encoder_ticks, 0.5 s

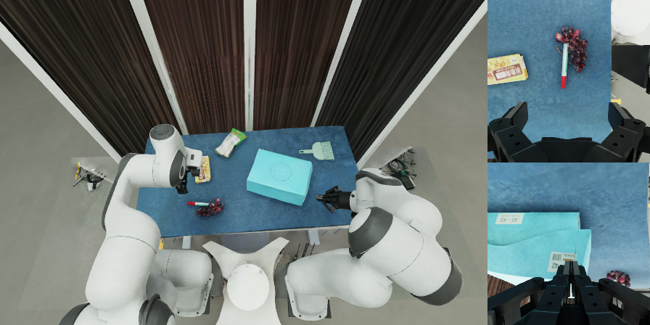R joints 14 -11 -53 -161 52 127 -14, 326 -319 137, 32 69 -65, -92 38 -5, 2. L joints -1 -42 1 -154 1 111 44, 324 251 313, -1 1 -100, -100 -1 1, 85. Camera -87 -5 1213, 48 3 -88, 2 -100 -2
2205,1924,1443,214,2641,3489,1883,2,2042,1573,2055,298,2055,3316,2550,85

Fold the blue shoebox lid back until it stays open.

2198,2193,1426,253,2853,3278,1665,0,2042,1573,2055,298,2055,3316,2550,85
